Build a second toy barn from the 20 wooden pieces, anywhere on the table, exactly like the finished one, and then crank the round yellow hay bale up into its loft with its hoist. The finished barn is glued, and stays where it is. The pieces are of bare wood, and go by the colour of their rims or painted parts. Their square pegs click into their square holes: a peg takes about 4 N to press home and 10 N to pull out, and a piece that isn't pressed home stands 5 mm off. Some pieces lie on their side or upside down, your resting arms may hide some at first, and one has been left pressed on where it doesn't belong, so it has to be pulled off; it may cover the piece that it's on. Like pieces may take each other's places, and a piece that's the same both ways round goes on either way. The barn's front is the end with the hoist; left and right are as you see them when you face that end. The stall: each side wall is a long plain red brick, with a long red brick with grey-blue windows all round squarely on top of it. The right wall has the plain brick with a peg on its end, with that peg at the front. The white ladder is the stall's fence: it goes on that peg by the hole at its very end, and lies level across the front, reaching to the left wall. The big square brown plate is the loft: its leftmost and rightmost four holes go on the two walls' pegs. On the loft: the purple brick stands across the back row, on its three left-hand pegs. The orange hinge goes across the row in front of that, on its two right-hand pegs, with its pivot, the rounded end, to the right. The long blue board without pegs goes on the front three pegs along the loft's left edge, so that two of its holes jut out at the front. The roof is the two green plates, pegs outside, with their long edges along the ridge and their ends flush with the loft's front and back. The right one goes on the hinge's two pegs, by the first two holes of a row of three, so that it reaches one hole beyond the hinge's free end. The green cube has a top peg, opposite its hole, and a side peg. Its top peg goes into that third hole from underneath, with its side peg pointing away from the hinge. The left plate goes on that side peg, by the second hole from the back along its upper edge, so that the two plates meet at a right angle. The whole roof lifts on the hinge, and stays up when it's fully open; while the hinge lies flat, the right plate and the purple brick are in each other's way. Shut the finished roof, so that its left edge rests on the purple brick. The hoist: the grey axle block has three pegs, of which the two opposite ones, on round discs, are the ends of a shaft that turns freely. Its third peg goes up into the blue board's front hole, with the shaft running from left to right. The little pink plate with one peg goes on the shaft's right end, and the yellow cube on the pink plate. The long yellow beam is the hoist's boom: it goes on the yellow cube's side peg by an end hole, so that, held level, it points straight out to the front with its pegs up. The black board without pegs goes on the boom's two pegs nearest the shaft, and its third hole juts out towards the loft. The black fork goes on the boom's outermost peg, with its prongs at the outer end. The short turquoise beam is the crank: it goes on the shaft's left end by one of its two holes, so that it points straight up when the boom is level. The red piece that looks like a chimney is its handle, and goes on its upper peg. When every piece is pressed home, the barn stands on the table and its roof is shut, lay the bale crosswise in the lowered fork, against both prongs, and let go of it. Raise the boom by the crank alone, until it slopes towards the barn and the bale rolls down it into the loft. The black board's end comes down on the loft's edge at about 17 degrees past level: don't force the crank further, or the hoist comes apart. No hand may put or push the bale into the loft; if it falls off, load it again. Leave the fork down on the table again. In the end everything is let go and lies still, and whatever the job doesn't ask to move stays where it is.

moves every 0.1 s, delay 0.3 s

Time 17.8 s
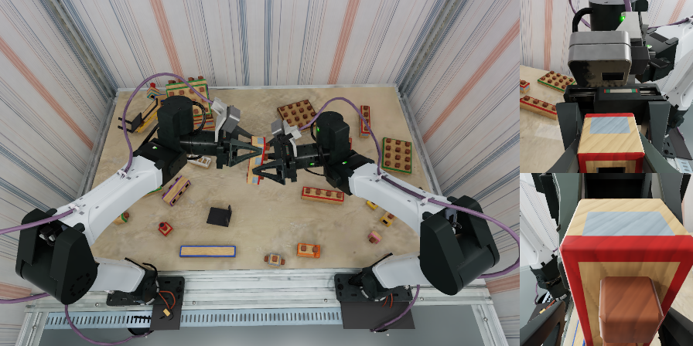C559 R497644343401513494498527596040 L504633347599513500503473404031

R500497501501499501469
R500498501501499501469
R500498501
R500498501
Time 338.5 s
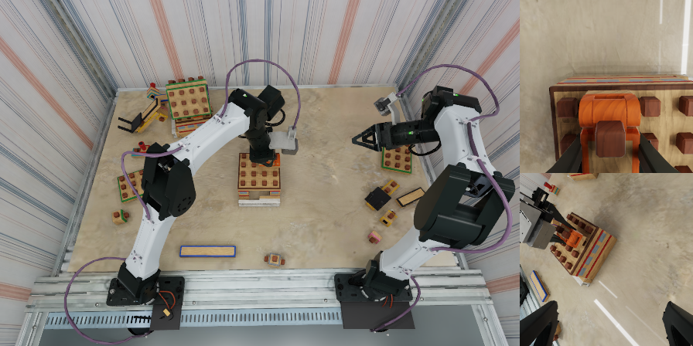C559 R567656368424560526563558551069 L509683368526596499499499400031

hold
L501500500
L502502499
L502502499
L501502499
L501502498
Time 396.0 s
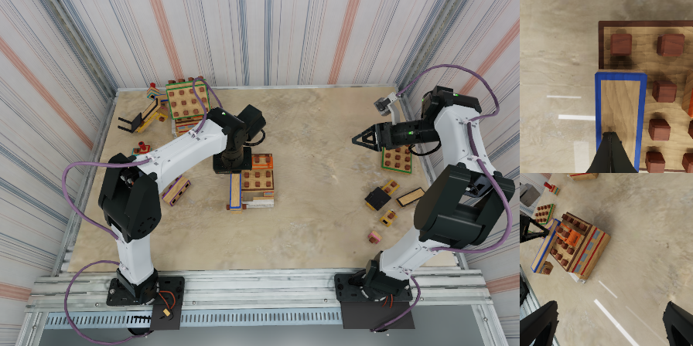C559 R567656368424560526563558551069 L482683360494599516600505504000

L506499496
L506499495
L506499495
L506499495
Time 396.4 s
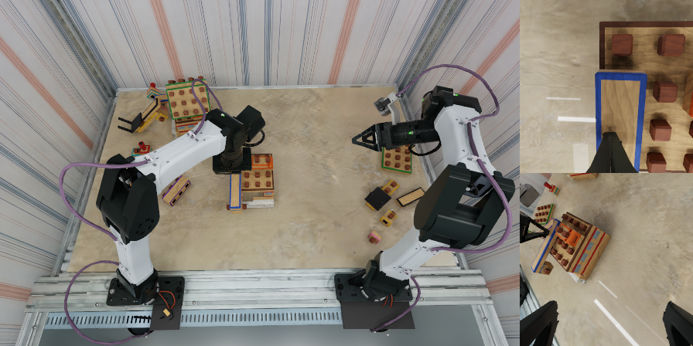C559 R567656368424560526563558551069 L482683360495598517600504504000

L506499495
L506499495
L503507497499501500500
L500514499497500501500
L500523497495500502500
L501531495493500502500
L501539493492500503500
L500548492490500504500
L500554490489500504500
L499559489487500505500
L500500500500500500500
L500500500
L500501500
L500500499
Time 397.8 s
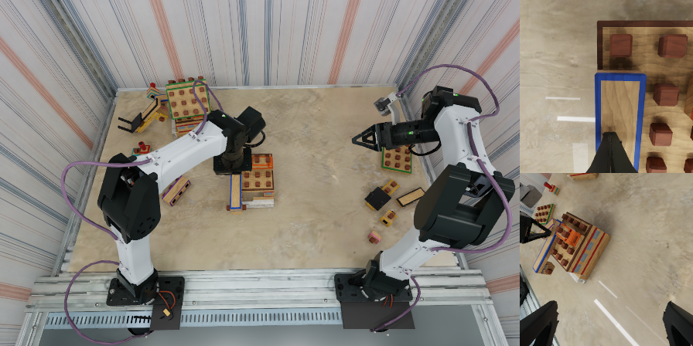C559 R567656368424560526563558551069 L483684360495598517600504504000

L501499500
hold
R503504498495502499474 L500495499
R506508496491505497474 L500491498
R509512494487507496486 L499487497
R512515492484509494500 L498483496498501501500
R516519488481512493500 L497479498499502501500
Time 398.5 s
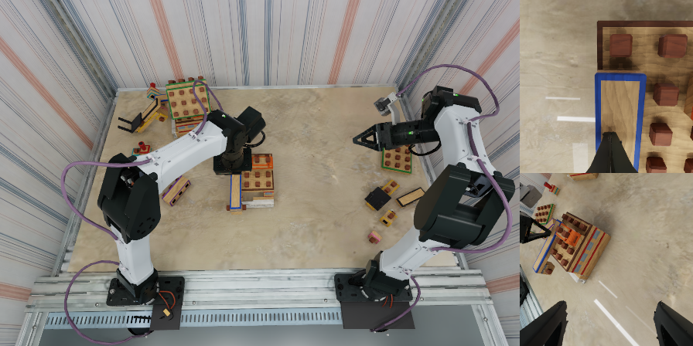C559 R567656368424560526564559550044 L483684360495598517600504504000

R520522485478514492500 L495478501499504501500
R522524482476516492500 L488483502499507502540
R522524479475517491500 L482487503498511502540
R522524477474517491500 L473489504497516503540
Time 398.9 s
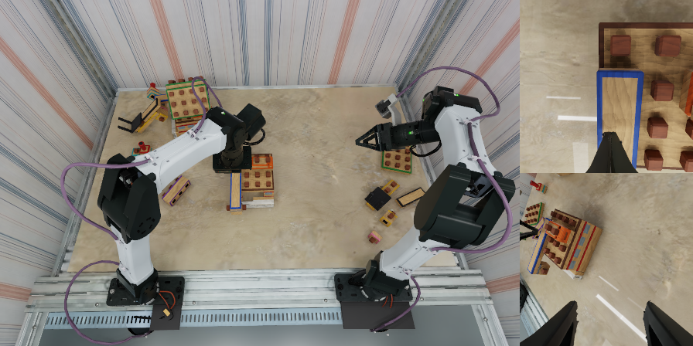C559 R570659367430567525571560537044 L482681360495598517600504504000

R522522476475517491500 L467489503496519504521
R521519476477516491500 L460489500495522504513
R519518476479515491500 L456489496494525503500
R516515477481514492500 L458486494495525502500
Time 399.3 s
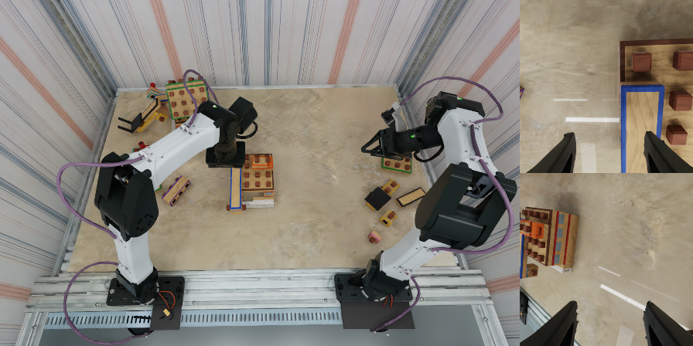C559 R576665363438576520579560514044 L475680364493598516600507497056

R516514478482513492500 L460483492496525501500
R516513478483513492500 L461483490496526500500
R516513478484513491500 L461484489495526500500
R512510480487510493500 L473486489496521499500
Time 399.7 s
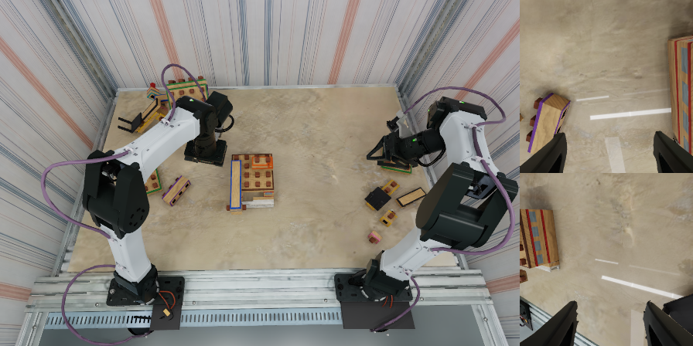C559 R581670359446583515583556495044 L460681367490599512597513480059

R513509480487510493500 L474487488496521498500
R515509480487511492500 L473488484496523498500
R516511478486512491500 L465487483495523498500
R517514477485513490500 L462487483496524497500
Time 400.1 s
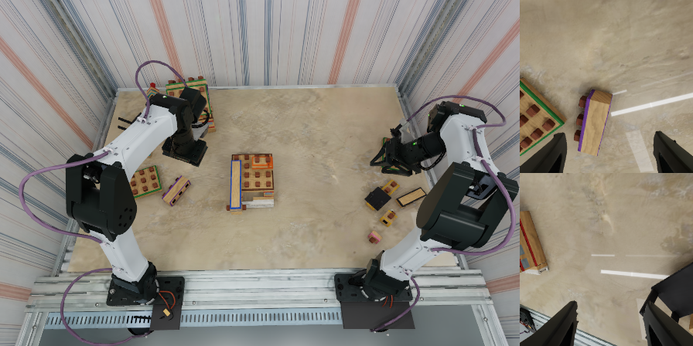C559 R584674356451586510584550481044 L447680366489599509592514464059

R518514477485514489500 L463489482497526497500
R519514478486514489500 L467492480497526497500
R520514478487514488500 L470494480498527496500
R521514478488514488500 L471496481499527495500
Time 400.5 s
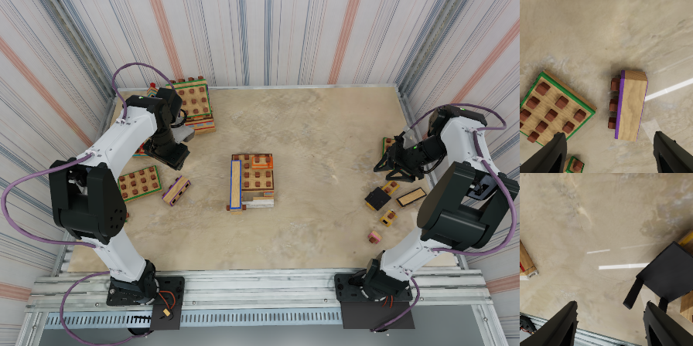C559 R587678352456590504584542466044 L432681363489599505585512449059

R521513480489513487500 L473498483500526495500
R521513481489513486500 L474499482501527495500
R522513481490513486500 L476501482502528495500
R521512481490513486500 L478501482502527495500
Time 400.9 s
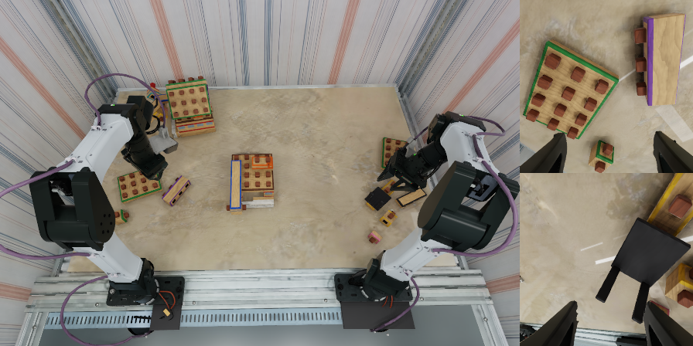C559 R590682347461592497582533453044 L420682357490600500576508435059

R522512480490513486500 L479501481503527495500
R522512479490513485500 L480502479503527495500
R521511480490513485500 L483502479503526495500
R519509481491511487500 L486502480504524495500
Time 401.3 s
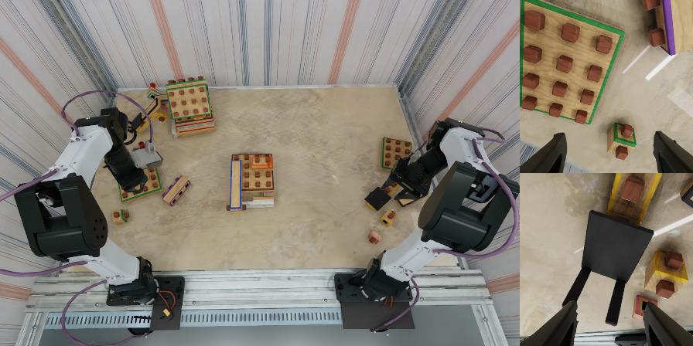C559 R594687342468594490578520440044 L408686349493600497561502421059

R516506484493509488500 L490501483505522494500
R514505485494507490500 L494500485505520495500
R512504486495506491500 L497498489505518495500
R512502488496505492500 L500497494505515496500
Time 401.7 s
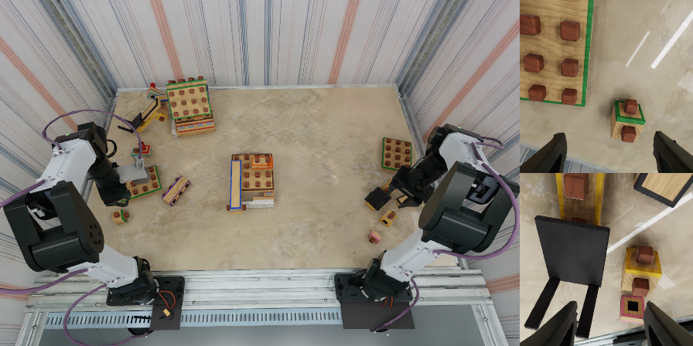C559 R597690337474595484572509432044 L399690340495600495547498412059

R511501491497503492500 L502496495505511496500
R510499493498502493500 L504496495504508496500
R508499493499502494500 L505495494504506496500
R508499493499502494500 L505495495504505496500
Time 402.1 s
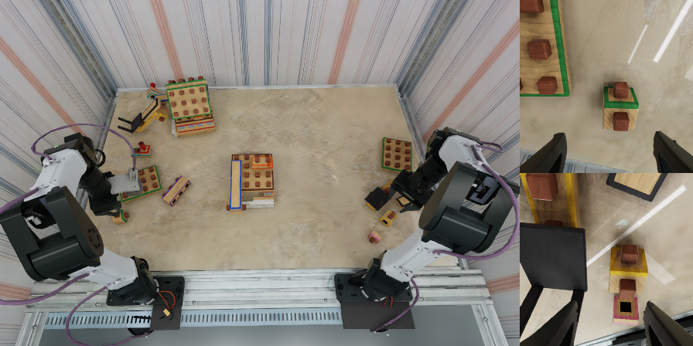C559 R598692335476595482570504429044 L396692335496600495537497407059

R508499493499502494500 L505495494504505496500
R507499495499501495500 L505495495504504496500
R505499497499500496500 L506495496504504496500
R502500498 L507494499505504496500
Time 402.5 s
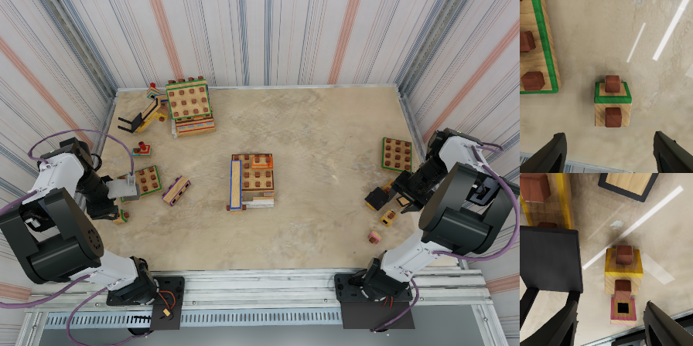C559 R599692334478596482569502428044 L395693333497600495536496407059

L508493501505504497500
L508492502505504497500
L508492502505504497500
L509492502505503497500
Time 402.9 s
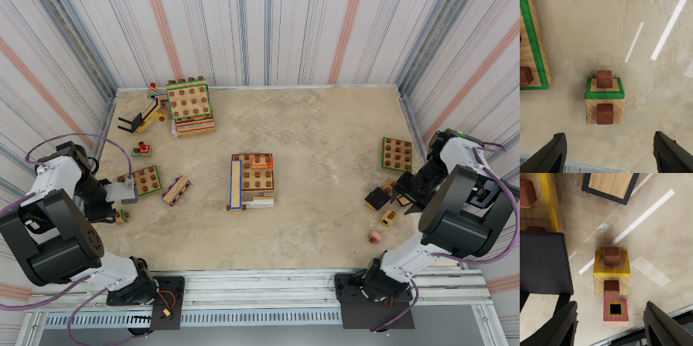C559 R600692334481596481569499428044 L394694331498600494535495407059

L508494502504503497500
L506497500502502497500
L504500499
L503501498
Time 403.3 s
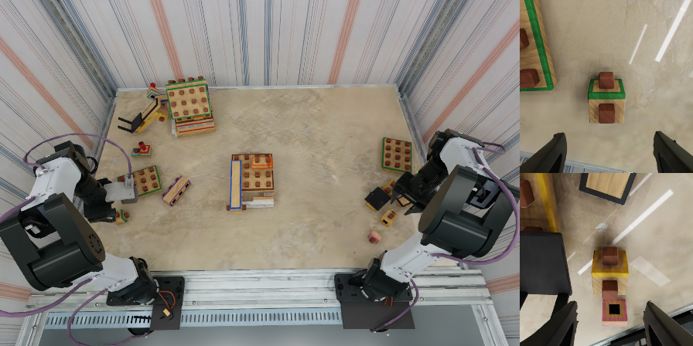C559 R601692333482596481569499428044 L395692332499600499533500406059

L502500497
L501500497
L500500497
L500500497
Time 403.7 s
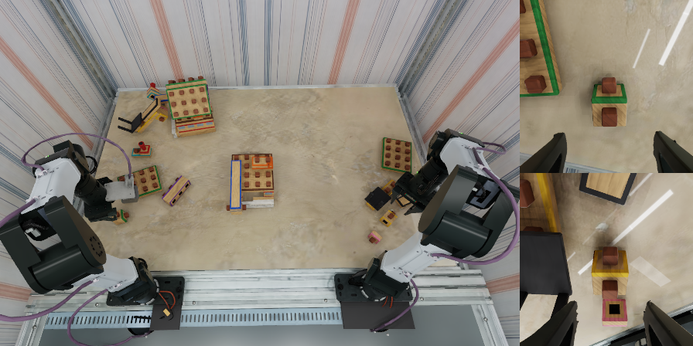C559 R601692333482596481569499428044 L396692333501600500532500405059

L500500497
L500500498
hold
hold
hold
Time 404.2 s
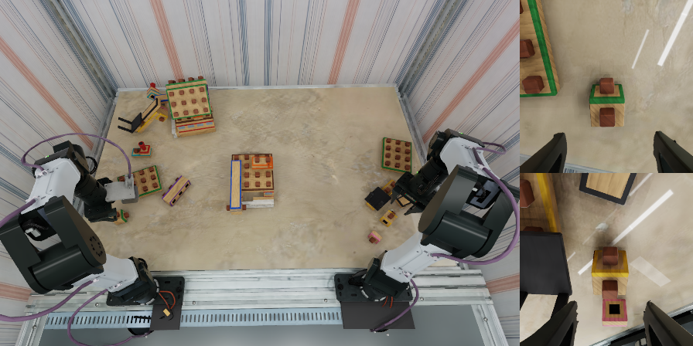C559 R601692333482596481569499428044 L396692332501600500532499405059

hold
R500508502501500500500 L496507503500500502500
R499516504502500500500 L493515505501500503500
R498521504 L491521506501500503500
R498523504 L489525507502500503500
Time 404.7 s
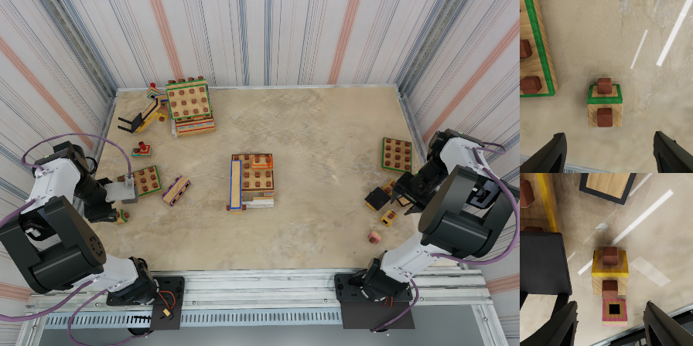C559 R601692333482596481569499428044 L396692332501600499532499405059

R499517505 L489519509502500504500
R498517504 L490517509503500504500
R497516503 L491515509503501504500
R495517501499501502500 L492517507502501504500
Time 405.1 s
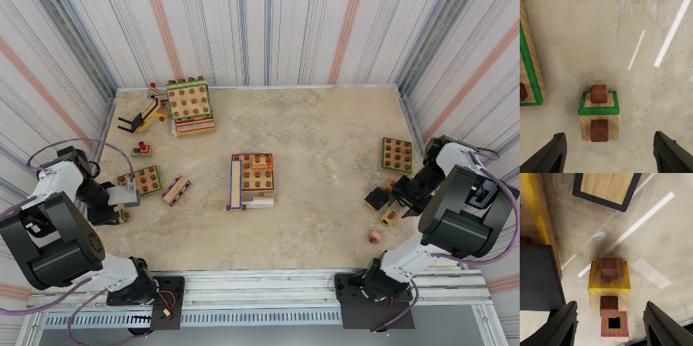C559 R600697333482597482569499428044 L396697331502600498532497405059

R496513501 L492513507501500503500
R497512501 L492512507501500503500
R496514500498500502500 L493511506501500503500
R495514499497500503500 L493511505501500503500
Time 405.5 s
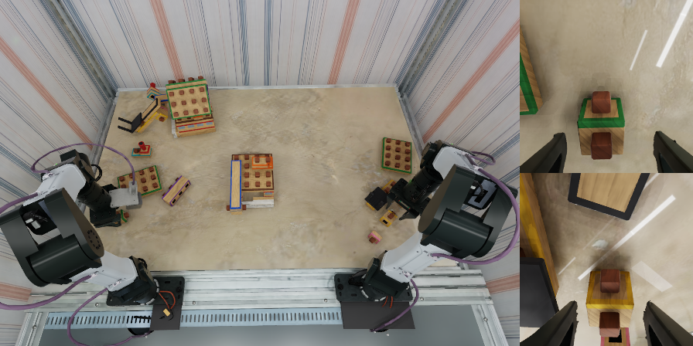C559 R600700333483597484569500428044 L396700331502600498532498405059

R494514498497500503500 L494512503
R494514498497500503500 L495513503
R494514497496500503500 L495511503
R495511499497500503500 L494509504
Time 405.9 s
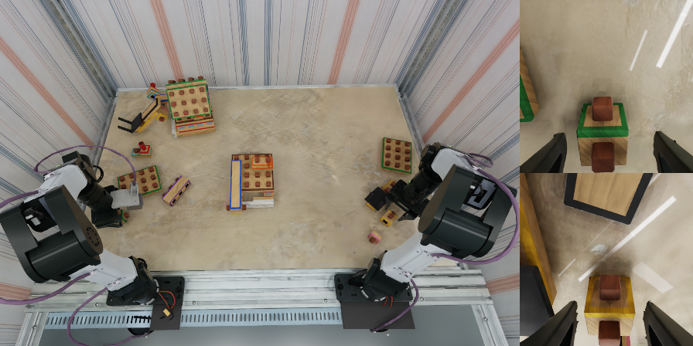C559 R600701333483597484569500427044 L396703331502600498532498405059

R496510500497500503500 L493506506501500503500
R496509499497500503500 L493506506
R495508499497500503500 L494505505
R495508499497500503500 L494504505501500503500
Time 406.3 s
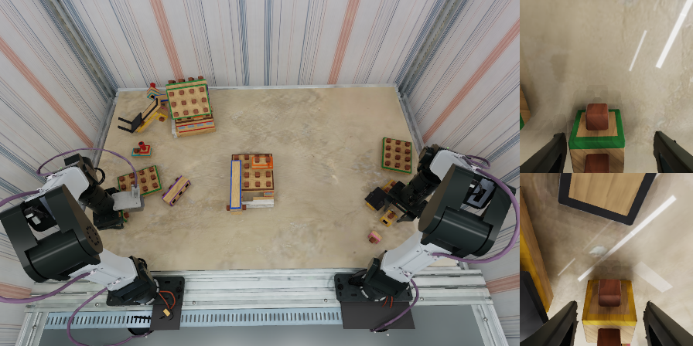C559 R599703332483597484569500428044 L396704331502600498532498405059

R496507499497500503500 L494503504
R497504500 L495502503
R498501500 L497502501
hold
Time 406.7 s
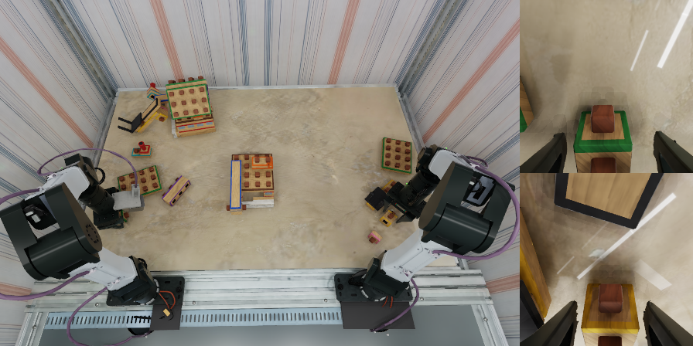C559 R599704332482597482569499428044 L395705332501600499532498405059

hold
hold
hold
R500499500500500500460 L501500499499500500460
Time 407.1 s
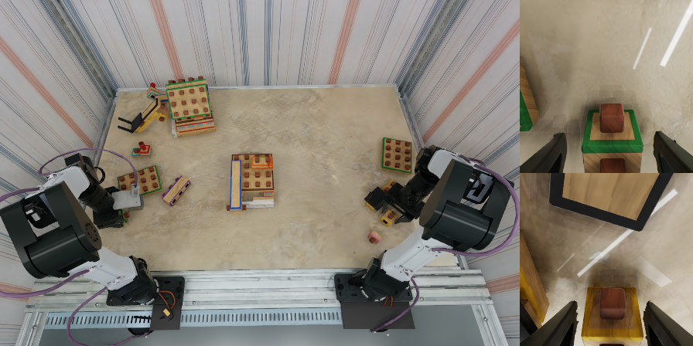C559 R598705332481596481569499428044 L394705332500600499532499405059

R500499500500500500460 L501500499499500500460
R500499500500500499470 L501500499499500499460
R500500500500500499470 L501500499500500499470
R500500500500500499470 L502500500500500499470
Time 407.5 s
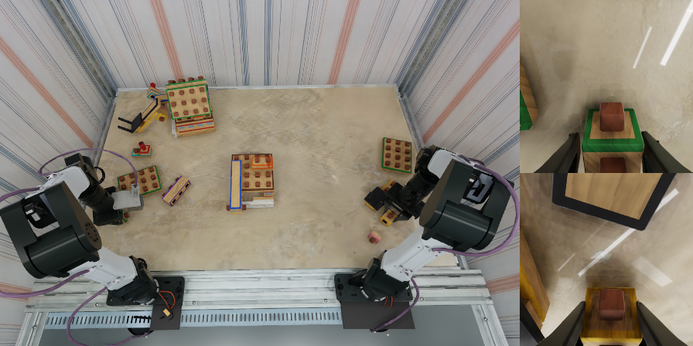C559 R598705332480596481569500428031 L394705332499600499532499405031

L501499500500500500470
L501499499
hold
hold
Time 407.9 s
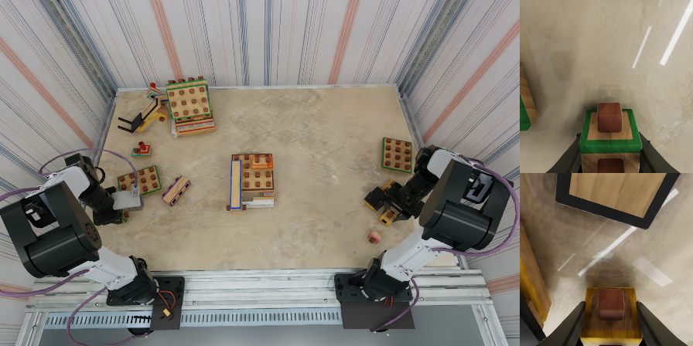C559 R598705332480596481569500427031 L394706332500600499532499405031

hold
R499492498499500501490 L501492498499499500490
R497484497 L502485496498499500490
R498479499 L503481496498495500490
R500475501 L504477498499491500490
R502471505502500500490 L506478499502483501490
R503470507 L509480498502478502490
R504464508503500499490 L512483494502474501490
R504460510503500499490 L514487491501472500490
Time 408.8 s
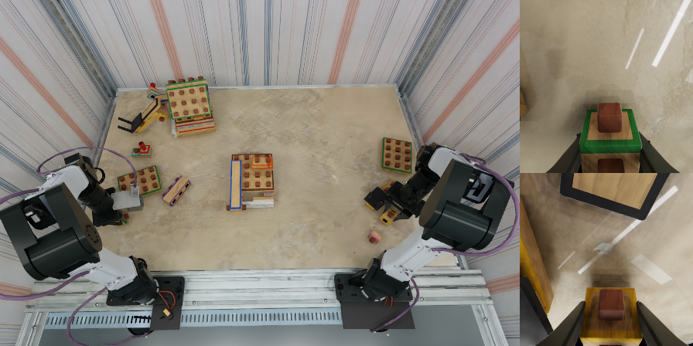C559 R598702333480596480569499427031 L396703330501600496538496408031

R505453511504500498490 L514490488500473500490
R505448510505500498490 L515493486499474499490
R503452507504500499490 L512494488499478499490
R502451505505502498490 L511494489500479499490
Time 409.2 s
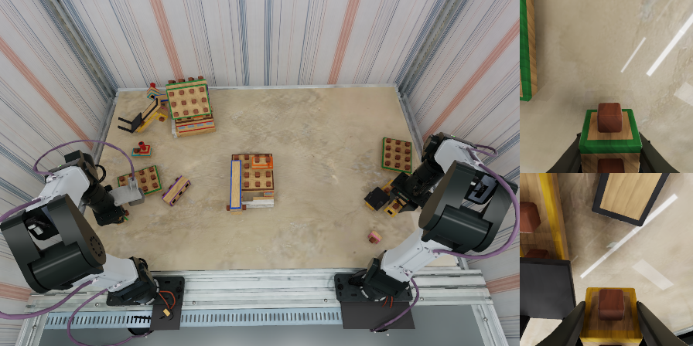C559 R601694337482597485569501427031 L399699329500600499559499419031

R501450505505503498490 L510495490500480500490
R501447508507504497490 L511495491500481500490
R495452517508509498490 L511496492501481500490
R488460524508514499490 L510497493502481500490
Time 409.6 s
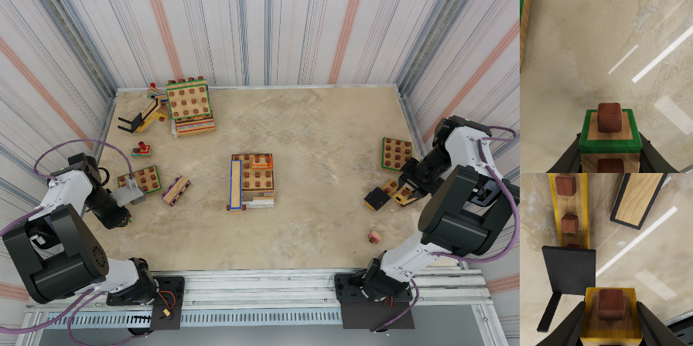C559 R603682342485598491568503427031 L402698326500600498574499432031

R485470524507515500490 L508497494502483500490
R481487526505518503490 L506504497502488500490
R478502527503519505490 L504511500502493500490
R476511531502520505490 L503516502502496500490
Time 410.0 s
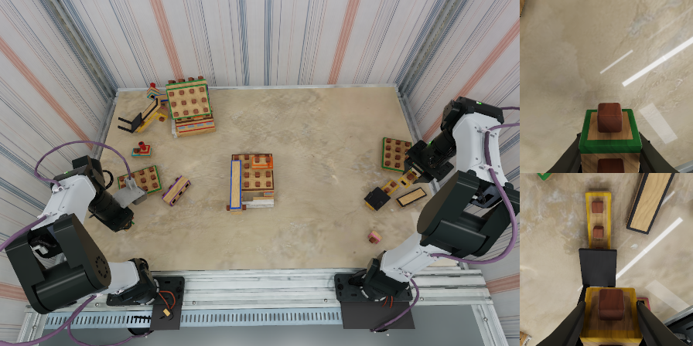C559 R602671350489599501562507422031 L404698324500600499584500445031

R474518535501520505490 L500513506504498501490
R473523535501521506490 L498511509504499501490
R473524532500520506490 L498510509504499501490
R471526529499520506490 L499509508503499501490
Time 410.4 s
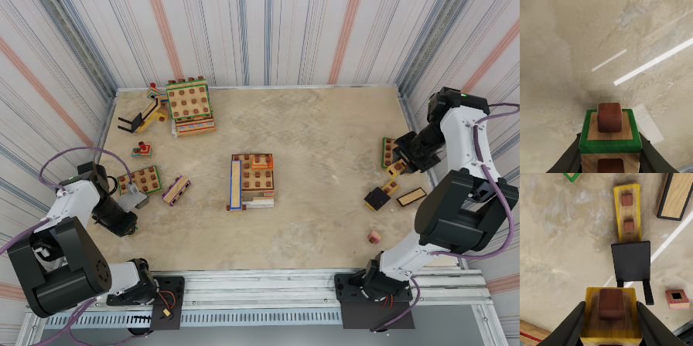C559 R594672357487599503548509413031 L406702321501600496586498450031

R469526528499520506490 L500508506
R468526526499520506490 L500507506502499500490
R467526523498520507490 L499505506
R466526522498520507490 L499503507
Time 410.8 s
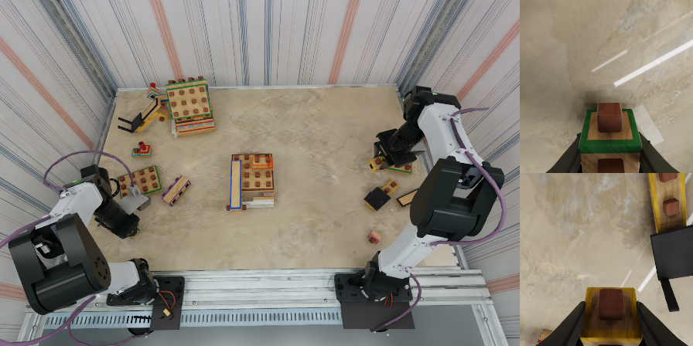C559 R585679363483599503534508406031 L406704321501600496587498450031

R465527521497519506490 L499502507503499501490
R464528518497517506490 L499502507503499501490
R466528516497516505490 L498502507503499501490
R470526512497514505490 L499502507503499501490
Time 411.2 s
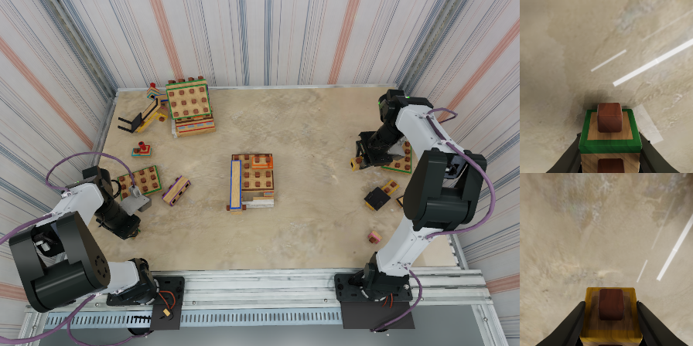C559 R573687368479598502516505401031 L406705321501600496587497450031

R479520511499511504490 L499502507503500501490
R487520509500506503490 L499502506
R494520507500503502490 L499502506
R496521505 L499502506
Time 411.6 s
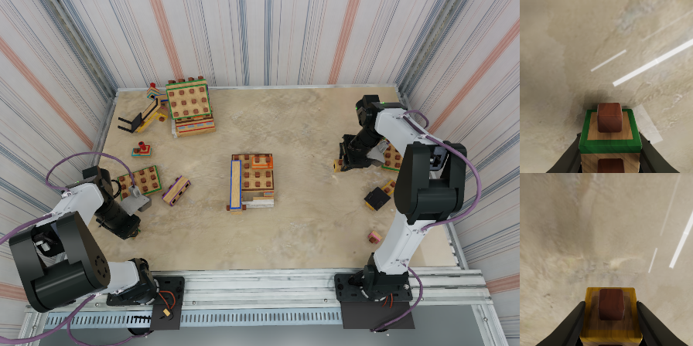C559 R564694370476597500505502400031 L406705321501600496587497450031

R496519504500499502490 L499502506
R497517503 L499502506
R497514503 L499502506
R497514502 L499502506
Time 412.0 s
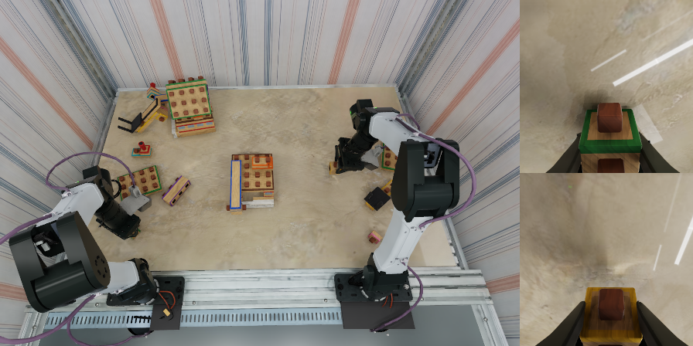C559 R562699371475597500502501400031 L406705321501600496587497450031

R498511503500499502490 L499502506
R498512502 L499502506
R498513501499499501490 L499502506
R498512501 L499502506
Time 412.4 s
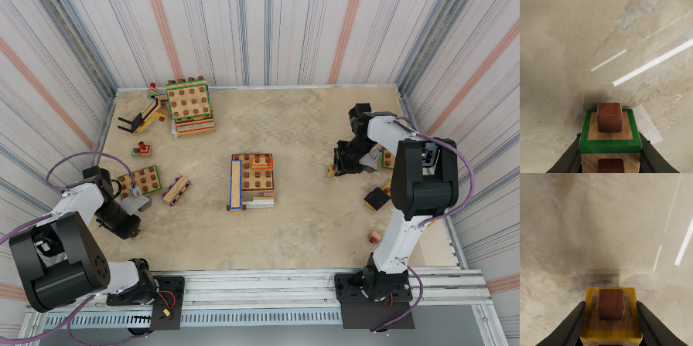C559 R562702371475597500502501400031 L406705321501600496587497450031

R498510501 L499502506
R498508502 L499502506
R498506502 L499502506
R498506502 L499502506
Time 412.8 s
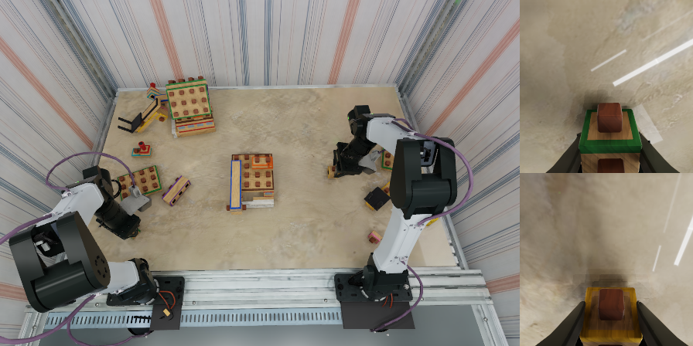C559 R562704370475597500502500400031 L406705321501600496587497450031

R498506502 L499502506
R498505501 L499502506
R498502501 L499502506
R498502501 L499502506
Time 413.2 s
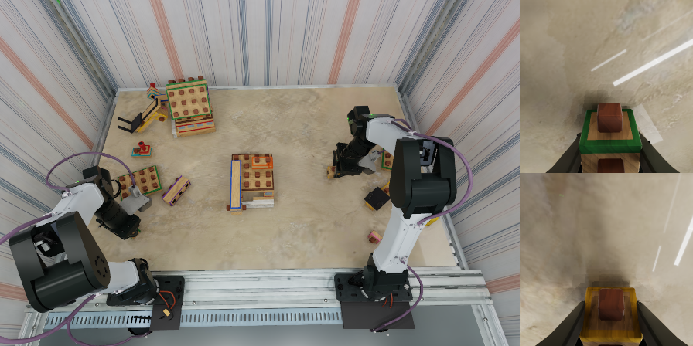C559 R562705371475597499502500400031 L406705321501600496587497450031

R498502501 L499501503501500500490
R499502501 L500500500499500500490
R498502501500499501514 L500501501499500500514
R498502501500499501513 L500500501499500500513
R498502501500499501512 L500500501500500500512
L499499502
L499499502
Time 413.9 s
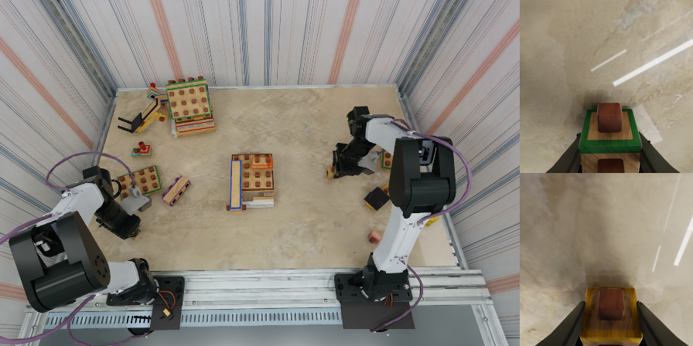C559 R562705371475597499502500400043 L406706321501600495587497450042

L499499502
R505486497499500500500 L501488499499500500500
R510474494499501499500 L502476496498500499500
R512467495 L501469498
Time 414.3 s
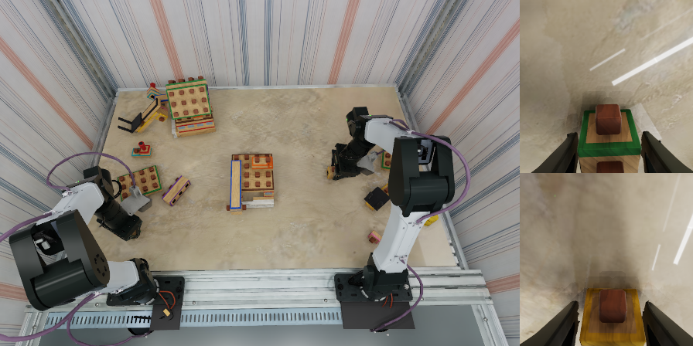C559 R561706371474597499502500400043 L406706321501600495587496450042

R512460497501500498500 L499465502500500501500
R510460496502499497500 L498470504500501501500
R507462492503498496500 L499476503500503501500
R506467485503497494500 L498479506499505501500
R506469480503495492500 L496479510499507501500
